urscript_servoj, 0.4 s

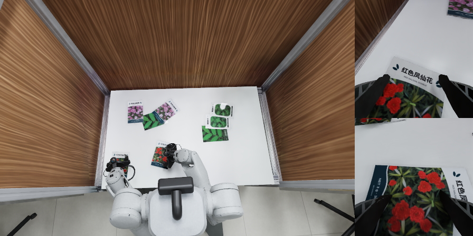R joints -107 -88 66 -115 -53 33 70, 262 83 15, 17 61 -77, 97 -26 1, 81. L joints 126 -105 -124 -130 12 48 -29, 265 366 36, 63 18 -75, 28 -96 0, 82. Camera 76 -16 1301, 33 -1 -95, -6 -100 -1
servoj([-1.8712, -1.5286, 1.1477, -2.0034, -0.9267, 0.5699, 1.2210]) # right
rq_move(3) # right
servoj([2.2006, -1.8277, -2.1620, -2.2639, 0.2019, 0.8307, -0.5003]) # left
rq_move(0) # left

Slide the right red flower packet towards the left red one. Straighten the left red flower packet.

servoj([-1.8324, -1.4980, 1.0695, -1.9759, -0.9066, 0.5839, 1.2251]) # right
rq_move(0) # right
servoj([2.2209, -1.8025, -2.1515, -2.2677, 0.1498, 0.8403, -0.4606]) # left
